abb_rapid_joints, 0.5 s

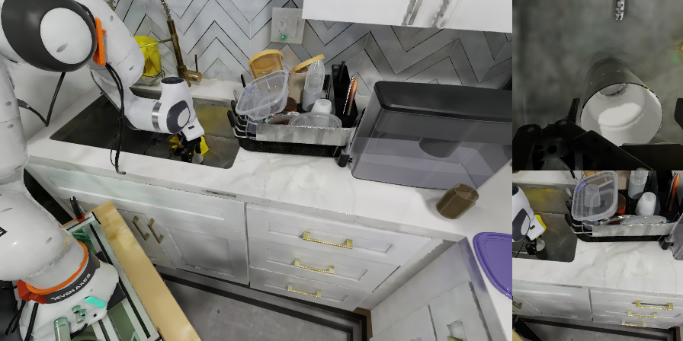R joints 15 22 9 -134 -12 156 85, 465 219 82, 0 -1 -100, 78 62 0, 88. Camera 176 -466 782, 46 50 -73, 74 -67 0
MoveAbsJ [14.6,21.6,9.4,-133.5,-12.1,156.3,84.6], vmax, fine, tool0;
g_MoveTo 87.6;

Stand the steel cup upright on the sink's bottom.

MoveAbsJ [14.6,22.7,9.2,-132.8,-12.3,157.0,84.9], vmax, fine, tool0;
g_MoveTo 87.4;
